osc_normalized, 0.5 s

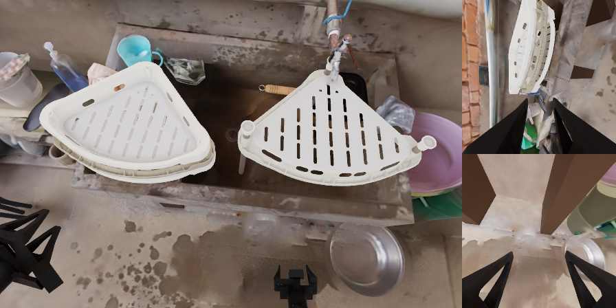R 602 -284 -346, 78 -7 -62, 3 -99 16, 89. L 677 279 150, 80 -26 -53, -57 -12 -81, 42. Base. Camera 623 -53 677, 36 0 -93, 3 -100 2

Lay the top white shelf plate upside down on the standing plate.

[0.000, 0.000, 0.000, 0.000, 0.000, 0.000, -0.98, 0.174, 0.047, 0.231, 0.284, 0.167, -0.179, 0.08, 0.000, 0.000, 0.000]
